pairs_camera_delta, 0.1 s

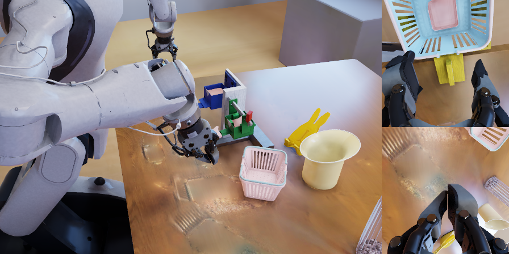R 46 79 924, 38 67 64, 86 -51 1, 0. L -112 -288 1658, -2 65 76, 99 -7 9, 70. Camera 822, 0 -81 -59

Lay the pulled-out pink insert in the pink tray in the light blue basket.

R: position x=+0 y=+0 z=+0 rotation rx=+0.0 ry=+0.1 rz=+0.1 | L: position x=+11 y=+10 z=-36 rotation rx=-0.5 ry=+3.7 rz=+2.2
